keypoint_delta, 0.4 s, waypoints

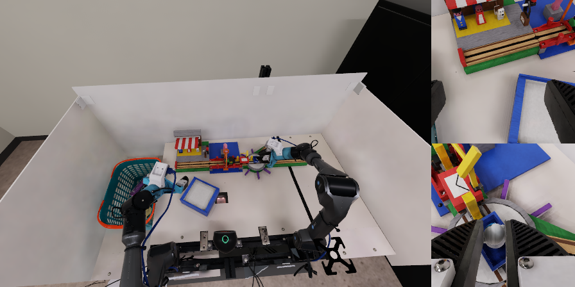R 241 774 516, -64 68 36, 47 -2 88, 18. L -193 655 331, 23 65 73, 96 -1 -29, 90. Camera 866, -1 79 62, 100 1 0

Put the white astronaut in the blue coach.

R500504501505499510492501487 L500500500504500499495500501
